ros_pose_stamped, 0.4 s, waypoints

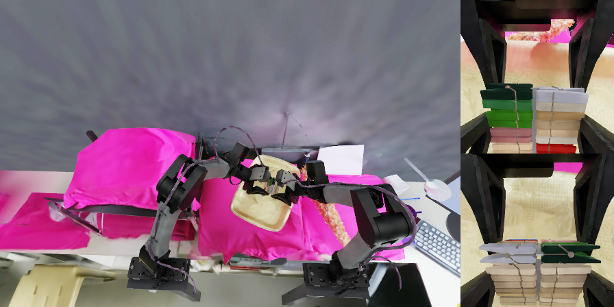R 303 -118 57, 26 78 -57, 96 -28 5, 64. L 314 -84 60, -22 -86 -46, -96 28 -6, 64. Camera -143 35 959, 56 3 -83, 4 -100 -2
right_pose: {position: {x: 0.3033, y: -0.1181, z: 0.0570}, orientation: {x: -0.702, y: -0.543, z: -0.382, w: 0.258}}
right_gripper: {position: 0.0640}
left_pose: {position: {x: 0.3138, y: -0.0840, z: 0.0601}, orientation: {x: 0.501, y: -0.693, z: 0.333, w: 0.397}}
left_gripper: {position: 0.0641}

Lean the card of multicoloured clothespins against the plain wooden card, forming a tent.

right_pose: {position: {x: 0.3030, y: -0.1182, z: 0.0565}, orientation: {x: -0.702, y: -0.543, z: -0.382, w: 0.258}}
right_gripper: {position: 0.0894}
left_pose: {position: {x: 0.3106, y: -0.0906, z: 0.0633}, orientation: {x: 0.491, y: -0.693, z: 0.333, w: 0.409}}
left_gripper: {position: 0.0896}
